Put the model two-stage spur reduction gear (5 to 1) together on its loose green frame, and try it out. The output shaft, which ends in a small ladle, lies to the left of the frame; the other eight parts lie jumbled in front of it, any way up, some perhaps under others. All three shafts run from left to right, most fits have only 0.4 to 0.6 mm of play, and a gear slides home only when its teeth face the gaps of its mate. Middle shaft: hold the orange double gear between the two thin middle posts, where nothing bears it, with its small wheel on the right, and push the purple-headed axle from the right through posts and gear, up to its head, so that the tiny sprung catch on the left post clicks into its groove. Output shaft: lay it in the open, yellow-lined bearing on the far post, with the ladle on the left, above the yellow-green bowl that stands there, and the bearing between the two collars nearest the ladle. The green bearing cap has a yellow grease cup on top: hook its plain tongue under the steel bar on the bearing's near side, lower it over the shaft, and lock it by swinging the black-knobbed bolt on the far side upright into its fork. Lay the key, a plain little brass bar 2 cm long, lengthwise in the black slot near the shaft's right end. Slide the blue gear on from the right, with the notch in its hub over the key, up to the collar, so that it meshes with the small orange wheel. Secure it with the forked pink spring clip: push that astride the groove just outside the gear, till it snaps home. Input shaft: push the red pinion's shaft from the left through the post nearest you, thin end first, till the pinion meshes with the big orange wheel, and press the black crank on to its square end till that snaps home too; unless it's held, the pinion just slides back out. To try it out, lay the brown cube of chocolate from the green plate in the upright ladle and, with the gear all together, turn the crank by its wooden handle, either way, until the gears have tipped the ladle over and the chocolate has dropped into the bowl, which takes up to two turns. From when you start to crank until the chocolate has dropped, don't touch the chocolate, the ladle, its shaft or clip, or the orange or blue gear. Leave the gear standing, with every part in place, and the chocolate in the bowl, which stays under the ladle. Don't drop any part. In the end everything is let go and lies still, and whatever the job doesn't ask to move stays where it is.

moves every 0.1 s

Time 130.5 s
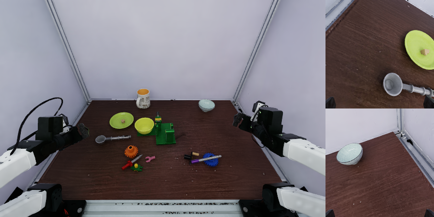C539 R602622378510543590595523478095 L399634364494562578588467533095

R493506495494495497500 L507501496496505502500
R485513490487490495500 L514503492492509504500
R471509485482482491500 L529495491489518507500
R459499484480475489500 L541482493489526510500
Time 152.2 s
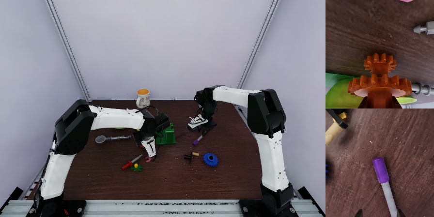C539 R553652379491598482459513590036 L474654371476586544413501451025

R521490488507569467500 L494490495497500503489
R518489488513571469500 L496477494498499501490
R517489489518573470500 L497465494498498500490
R514490491524574473500 L500454495499496494490
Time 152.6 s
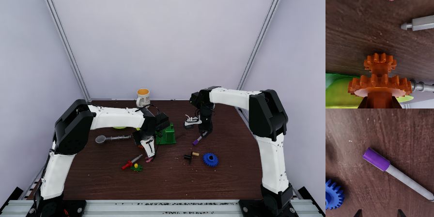C539 R556650375510599490524508597037 L472652370474587542413497451025

R512492494529574476500 L501447495500495489490
R508493496535573480500 L497446489500492485490
R504492499540572484500 L493442485499489482490
R499492501545571489500 L494437481498486475490
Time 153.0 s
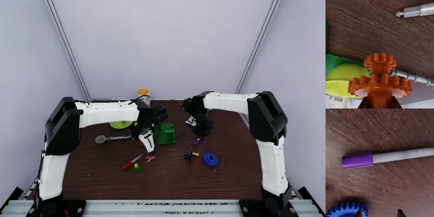C539 R556650371527596502576477561037 L472641368480590539416505446025

R496492502549570493500 L495436478496483471490
R492493503553567498500 L498433478494480464490
R489494503556565501500 L500432478493478460490
R486495503556560505500 L507434484491477455490
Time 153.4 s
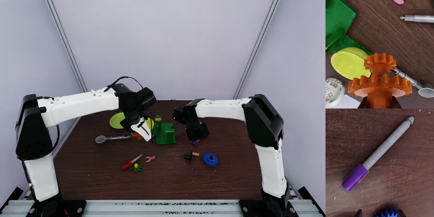C539 R550651368538590520593462497037 L470624364501594533432525431025

R484496503555555508500 L513436489491477452490
R485500503550547509500 L523444498490480450490
R487504502544540509500 L532449506491482449490
R490506502537531507500 L541459515491485448490
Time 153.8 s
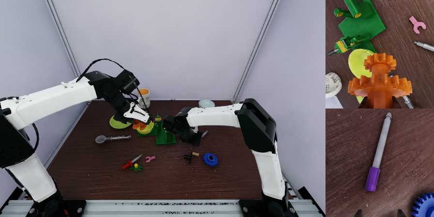C539 R542652366542583538583483447037 L471612365532590528462540417025

R492505502532524505500 L547467521491487448490
R495502503524516502500 L551476528492491449490
R497500504518510500500 L553480532494493450490
R500497506514505499500 L553487535495496454490
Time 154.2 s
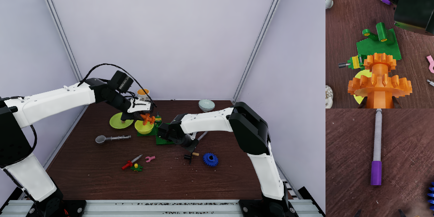C539 R540655364544578543573497432037 L480614372559576526489539409025

R501494508511502498500 L553496537495498458490
R501493508510500497500 L550506536495500465490
R502493507508499496500 L545511533495501470490
R502493507508499496500 L540506528497502474490
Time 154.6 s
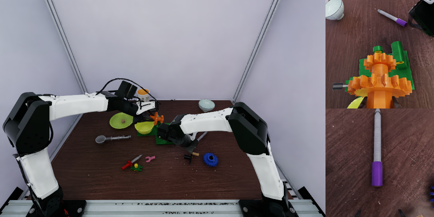C539 R539655365544578545571499430037 L490625382574563522503530405025

R502494507508499496500 L536499524499503476490
R502494506507498496500 L531496520501503480490
R502496505505499496500 L527497517502503482490
R502498503503499497500 L522496512503503485490
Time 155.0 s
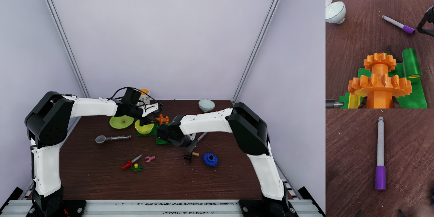C539 R539653366546574549572502431037 L496634388580556520506526404025

R502499502 L518496508503503488490
L514494504503503490490
L511495502503502492490
L510494500502502492490
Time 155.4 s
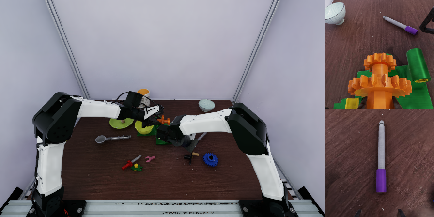C539 R540653367547573551572502431037 L498638389582554520506526404025

L509492499502502493490
L510488499502502493490
L509486499502503493490
L509486499502503493490
